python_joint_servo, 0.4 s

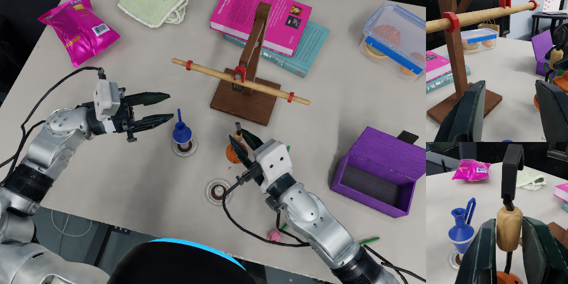R joints -35 -51 39 -28 52 10 -3, 308 2 174, 62 78 -7, 78 -62 2, 15. L joints -23 69 -13 2 -68 -3 -53, 320 139 202, 47 -88 1, -88 -47 -2, 34. Camera 88 -9 693, 36 9 -93, 25 -97 0
right.servo_j([-0.603, -0.889, 0.679, -0.481, 0.912, 0.169, -0.054])
right.gripper.move(0.015)
left.servo_j([-0.396, 1.206, -0.230, 0.032, -1.189, -0.045, -0.919])
left.gripper.move(0.034)

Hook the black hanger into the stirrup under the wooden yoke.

right.servo_j([-0.683, -0.627, 0.736, -0.502, 0.843, 0.364, -0.535])
right.gripper.move(0.000)
left.servo_j([-0.382, 1.188, -0.203, 0.037, -1.176, -0.026, -0.916])
